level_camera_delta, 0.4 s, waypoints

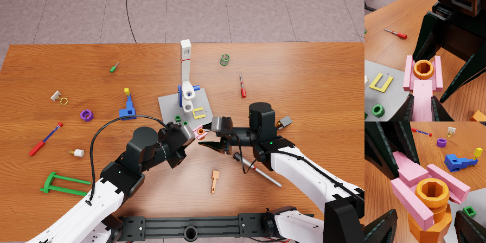R 69 637 211, -94 32 14, 13 -6 99, 50. L 26 610 192, 77 42 48, 54 -1 -84, 15. Camera 795, 1 93 38, 100 -1 0

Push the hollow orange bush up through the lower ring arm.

R501508502495504498499 L500500500500500500485
